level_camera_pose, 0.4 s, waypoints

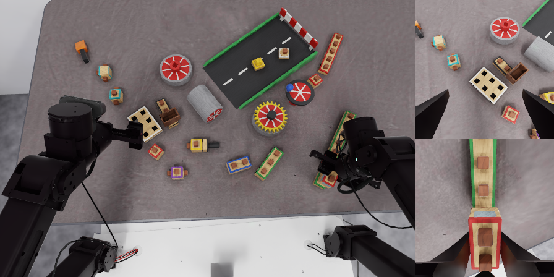R 329 709 119, 0 100 1, 87 0 -49, 31. L -210 574 223, 12 72 68, 98 0 -18, 91. Camera 765, 0 95 30, 100 0 0
R582677280500600501587500451031 L448644306512572568598500482091

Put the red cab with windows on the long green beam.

R582679280500600501587500451000 L448644306513573567598500482091
